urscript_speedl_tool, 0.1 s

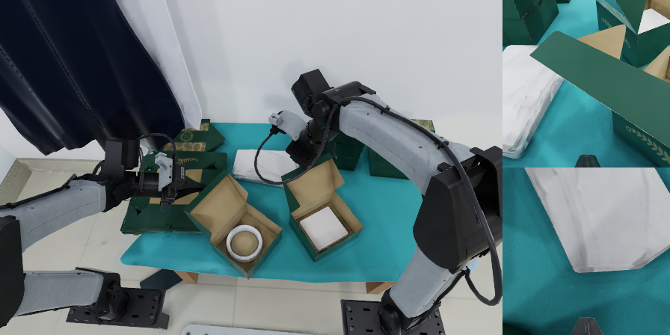R 88 592 412, -25 95 18, 60 1 80, 0. L -144 604 343, 92 36 14, 10 12 -99, 0. Camera 738, -3 84 55, 100 4 0

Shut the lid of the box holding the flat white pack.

speedl(in_tool([-0.043, -0.030, -0.059, 0.00, 0.00, 0.00]), a=5) # right
rq_move(255) # right
speedl(in_tool([0.072, 0.046, 0.027, 0.04, 0.03, 0.07]), a=5) # left
rq_move(255) # left
